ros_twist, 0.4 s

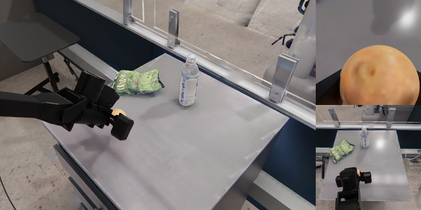R 482 67 75, 69 9 -72, 13 -99 -1, 48. Camera 182 -400 649, 52 50 -69, 70 -72 0

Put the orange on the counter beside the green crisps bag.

twist: {linear: {x: 0.027, y: 0.010, z: -0.001}, angular: {x: 0.00, y: 0.00, z: 0.00}}
gripper: {position: 0.041}
